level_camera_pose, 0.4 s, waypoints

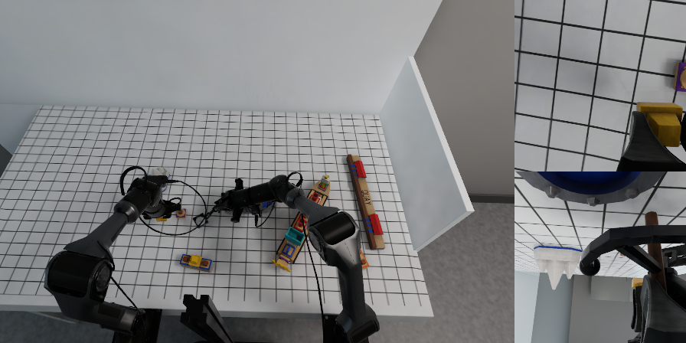R -107 902 455, -83 55 6, -5 3 -100, 9. L -293 905 423, -9 97 22, 99 7 9, 30. Camera 988, 1 84 54, 100 -2 0
R473725364417555506495503400009 L427726356491597522599507509030

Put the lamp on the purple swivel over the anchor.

R470726362426564521477505403000 L427726356491597522599507509019
